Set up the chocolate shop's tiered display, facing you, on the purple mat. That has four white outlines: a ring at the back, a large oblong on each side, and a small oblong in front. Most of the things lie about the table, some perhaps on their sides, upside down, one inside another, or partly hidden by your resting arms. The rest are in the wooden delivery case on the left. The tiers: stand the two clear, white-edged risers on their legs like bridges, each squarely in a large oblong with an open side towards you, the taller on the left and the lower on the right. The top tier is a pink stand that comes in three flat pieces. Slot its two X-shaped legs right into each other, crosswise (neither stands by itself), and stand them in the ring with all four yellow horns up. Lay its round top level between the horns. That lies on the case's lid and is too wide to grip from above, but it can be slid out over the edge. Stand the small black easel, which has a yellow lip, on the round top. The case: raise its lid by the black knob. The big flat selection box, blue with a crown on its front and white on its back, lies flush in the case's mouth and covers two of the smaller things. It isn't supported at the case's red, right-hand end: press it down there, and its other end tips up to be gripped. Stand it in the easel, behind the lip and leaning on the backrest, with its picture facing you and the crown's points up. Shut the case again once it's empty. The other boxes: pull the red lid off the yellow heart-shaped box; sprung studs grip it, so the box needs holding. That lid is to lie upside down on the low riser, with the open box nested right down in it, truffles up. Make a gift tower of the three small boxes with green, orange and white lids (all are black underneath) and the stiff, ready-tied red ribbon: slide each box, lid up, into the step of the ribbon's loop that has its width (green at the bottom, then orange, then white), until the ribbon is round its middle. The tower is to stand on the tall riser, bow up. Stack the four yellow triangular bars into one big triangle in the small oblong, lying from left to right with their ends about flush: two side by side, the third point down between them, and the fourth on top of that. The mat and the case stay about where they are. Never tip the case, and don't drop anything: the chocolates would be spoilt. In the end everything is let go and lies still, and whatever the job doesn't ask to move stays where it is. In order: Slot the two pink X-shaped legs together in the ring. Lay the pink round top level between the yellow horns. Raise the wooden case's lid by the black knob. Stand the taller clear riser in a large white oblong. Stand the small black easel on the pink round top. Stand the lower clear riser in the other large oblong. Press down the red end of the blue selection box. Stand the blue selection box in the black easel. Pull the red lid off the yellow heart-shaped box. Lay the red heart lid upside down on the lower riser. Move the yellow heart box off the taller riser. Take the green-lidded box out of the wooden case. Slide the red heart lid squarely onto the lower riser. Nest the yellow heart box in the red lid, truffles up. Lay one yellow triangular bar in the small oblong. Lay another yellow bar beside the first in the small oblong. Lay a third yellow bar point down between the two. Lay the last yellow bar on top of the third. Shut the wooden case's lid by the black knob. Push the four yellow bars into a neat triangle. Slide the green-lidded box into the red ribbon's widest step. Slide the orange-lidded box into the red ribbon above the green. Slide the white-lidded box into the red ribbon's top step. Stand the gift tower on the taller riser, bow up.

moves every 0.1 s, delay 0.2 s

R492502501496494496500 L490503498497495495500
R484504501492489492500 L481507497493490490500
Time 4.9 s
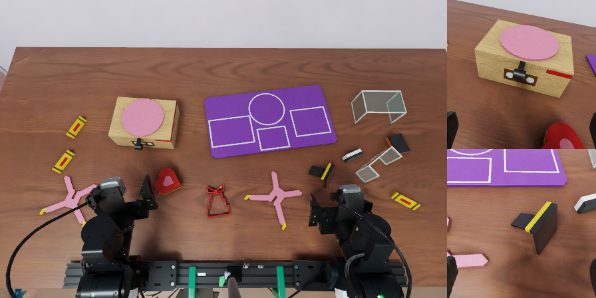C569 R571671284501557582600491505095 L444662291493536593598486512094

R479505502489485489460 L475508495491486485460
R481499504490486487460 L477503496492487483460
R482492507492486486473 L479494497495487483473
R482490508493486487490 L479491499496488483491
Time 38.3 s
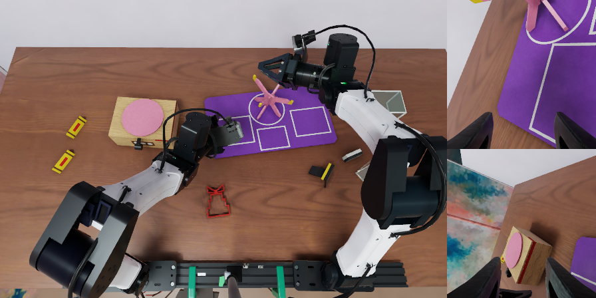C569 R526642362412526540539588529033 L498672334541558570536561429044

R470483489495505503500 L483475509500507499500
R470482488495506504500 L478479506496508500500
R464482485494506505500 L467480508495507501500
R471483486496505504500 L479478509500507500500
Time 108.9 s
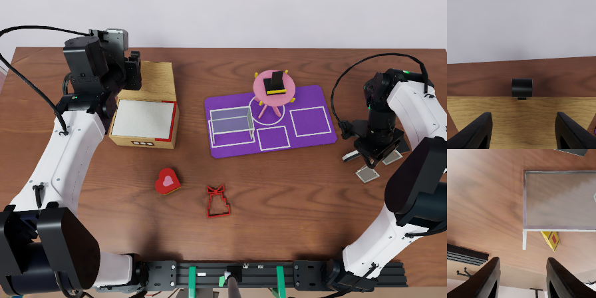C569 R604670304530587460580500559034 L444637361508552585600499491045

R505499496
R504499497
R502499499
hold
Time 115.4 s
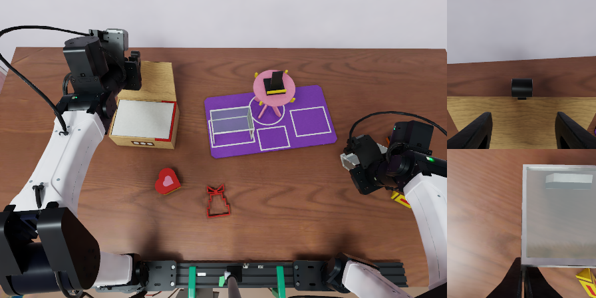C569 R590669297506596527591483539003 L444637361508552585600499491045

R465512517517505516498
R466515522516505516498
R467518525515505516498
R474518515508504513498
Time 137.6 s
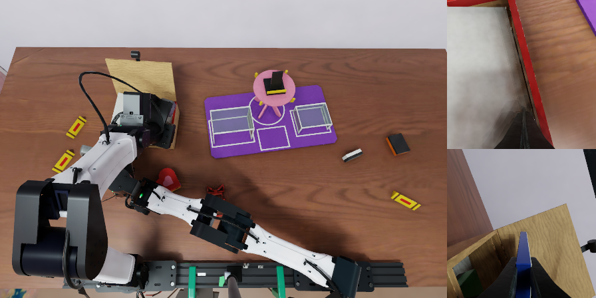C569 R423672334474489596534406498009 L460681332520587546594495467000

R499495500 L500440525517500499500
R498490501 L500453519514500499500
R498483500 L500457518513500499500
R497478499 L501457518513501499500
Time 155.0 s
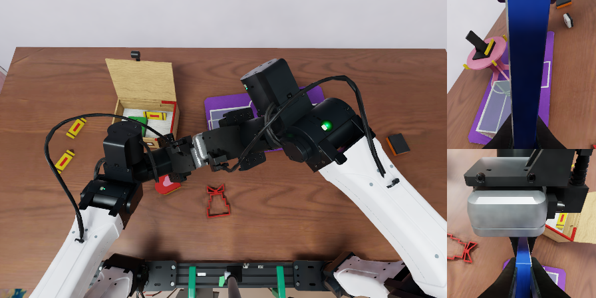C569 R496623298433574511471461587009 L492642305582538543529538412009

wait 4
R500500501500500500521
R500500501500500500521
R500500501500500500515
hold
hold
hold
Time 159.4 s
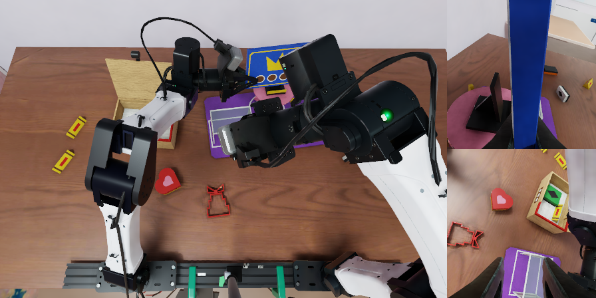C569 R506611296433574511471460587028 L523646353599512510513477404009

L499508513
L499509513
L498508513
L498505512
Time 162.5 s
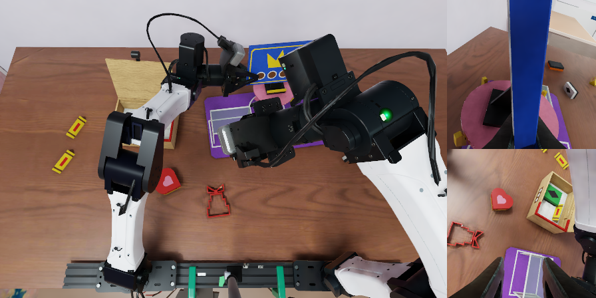C569 R506611296433574511471461587028 L525651360599515509512474404009

L500517492
L500519491
L500520490498502501492
L500519490497502501492
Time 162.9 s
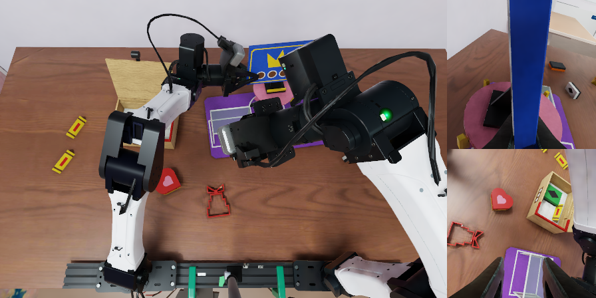C569 R506611296433574511471461587028 L525652360599514509512477404009

L500517491497502501492
L500514491498502501492
L500513491
L501513491
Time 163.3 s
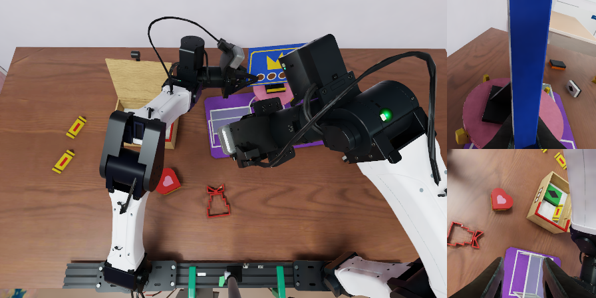C569 R506611296433574511471461587028 L525653360599514509512476404009

L500513491
L501510493
L501504495
L501501496
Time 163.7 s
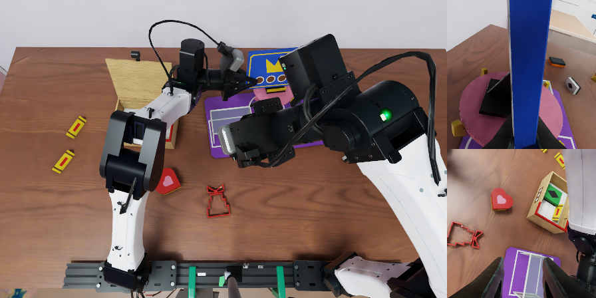C569 R506611296433574511471461587028 L524656359599515509512475404009

L502501496
L501500497
L501499498
L501499499
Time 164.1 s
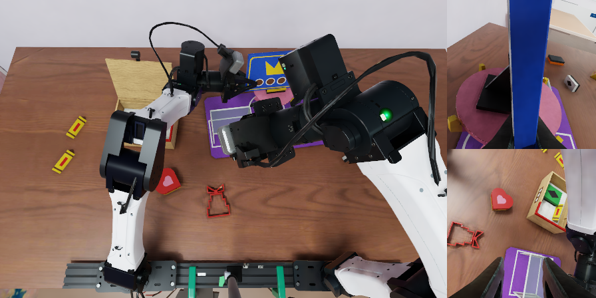C569 R506611296433574511471461587028 L524657358599515508512475404009

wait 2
L501500500
L500501500
L500501500500500500528
L500501500500500500528
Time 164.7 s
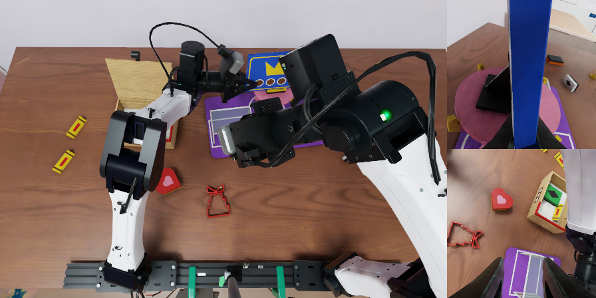C569 R506611296433574511471461587028 L524657358599515508511475404009

L500502500500500500519
L500502501
L500502501
L500503501
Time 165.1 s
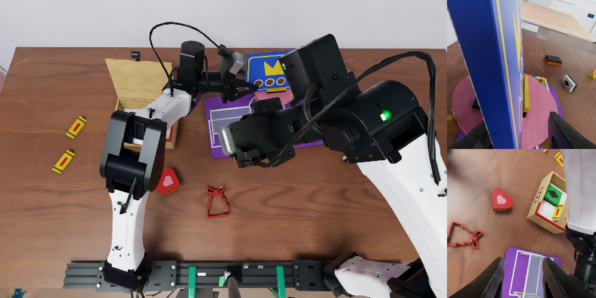C569 R506611296433574511471461587028 L524656357599514507510475404035

L491497502
L482491502
L470481502
L459469503
L462469495503499506500
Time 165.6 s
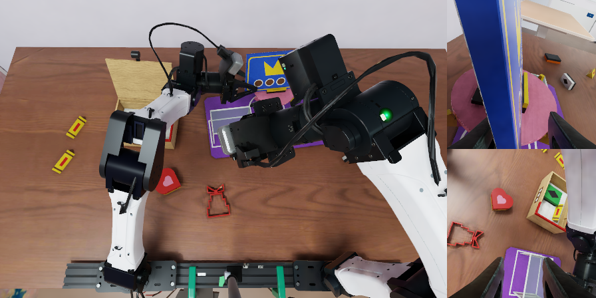C569 R506611296433574511471461587028 L523658357599516506510472405035

L471470486506500513500
L480471484513503517540
L483475488519503520540
L482482490519503522538
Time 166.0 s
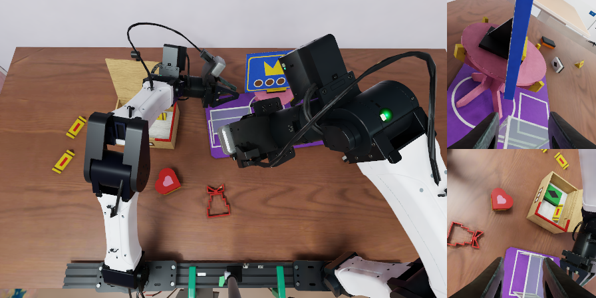C569 R506611296433574511471461587028 L510660351596527502515454412046

L479487490516502524520
L478490490513501525509
L477491490511501526500
L477491488509501526500
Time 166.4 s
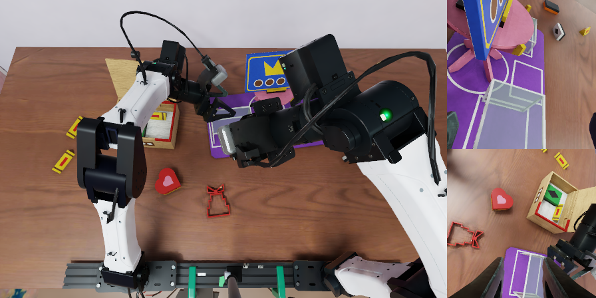C569 R506611296433574511471461587028 L505661343588548498520459411094

L477493487508501526500
L477494486507501527500
L478496483504501527500
L478500479502501527500
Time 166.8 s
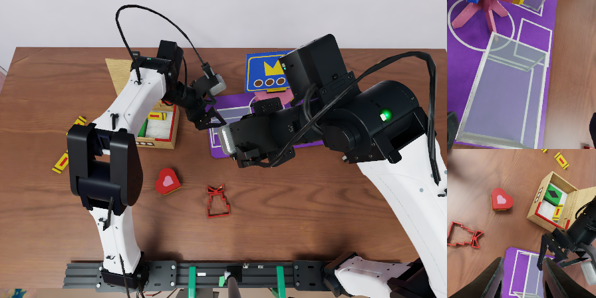C569 R506611296433574511471461587028 L498664338573569497529466410094

L477503479501501528500
L475504477500500528500
L475504477500500528500
L473503476499499528500
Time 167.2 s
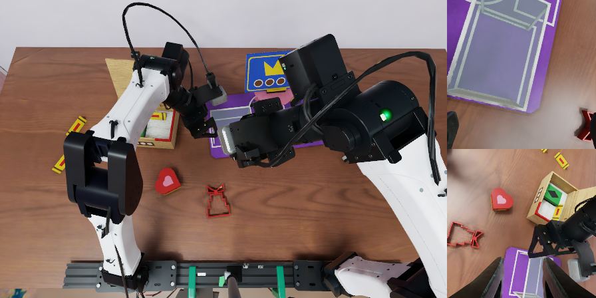C569 R506611296433574511471461587028 L492666331552585493534472410094

L473503476499498528500
L472503477499498528500
L472502477499498529500
L472501477499497529500
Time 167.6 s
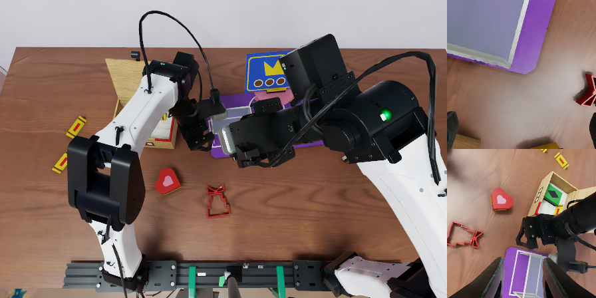C569 R506611296433574511471461587028 L486671322528595488538477411094

L472501477499497529500
L471500478500497529500
L471500478500497529500
L471500478500497529500
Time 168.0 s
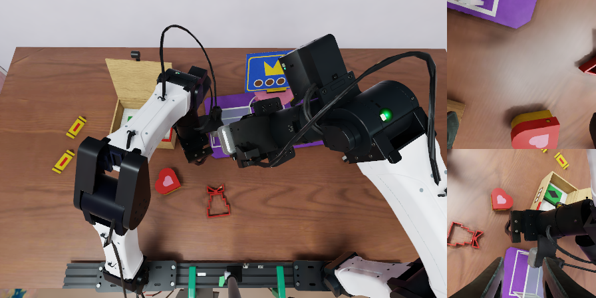C569 R506611296433574511471461587028 L480675314502598481543482411094

L472500480501498528500
L478498488502498521500
L479498490502498519500
L481499490501498518500
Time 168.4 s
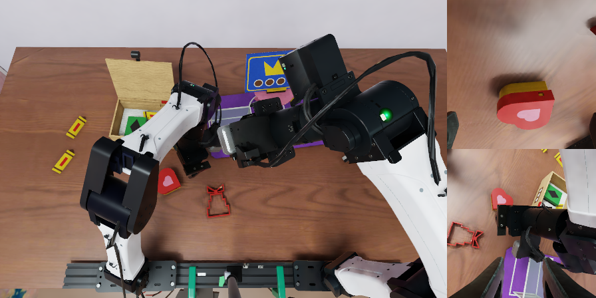C569 R506611296433574511471461587028 L474677306477594476546489412094

L482500487500498518500
L485500490500499516500
L486503493501499513500
L487505496501499510500
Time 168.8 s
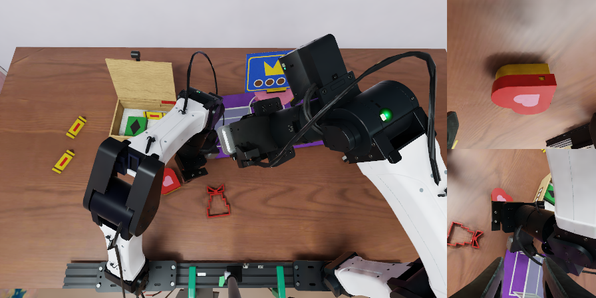C569 R506611296433574511471461587028 L470678302465590475548495412094

L489506497501499507500
L491507499502500506500
L491507499502500505500
L491505500502500505500
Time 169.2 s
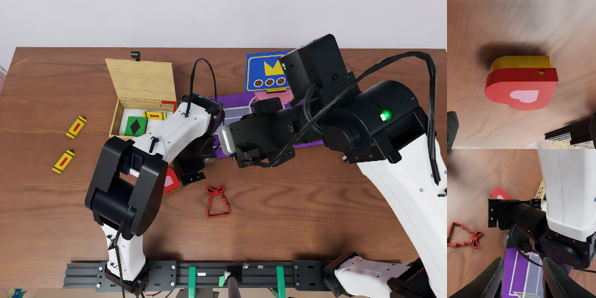C569 R506611296433574511471461587028 L468680300460588474548497413094

L492501501502500505500
L493499502502500504500
L494499502502500504500
L494499502502500504500
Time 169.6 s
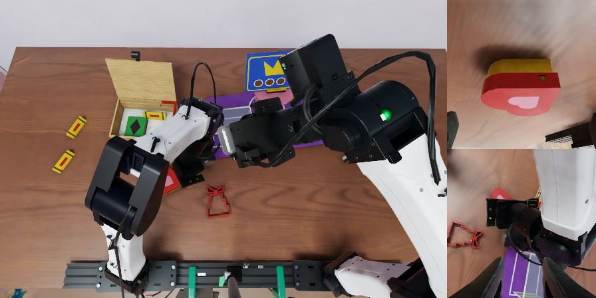C569 R506611296433574511471461587028 L467681299459588475548497412094

L494498502501500504500
L495498502501499503500
L497499501
hold
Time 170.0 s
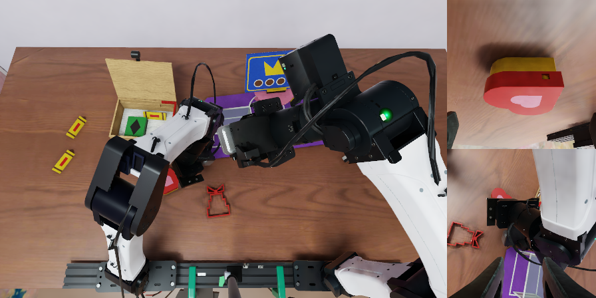C569 R506611296433574511471461587028 L466681300458587476548498412094

hold
hold
hold
L497504498500501501500
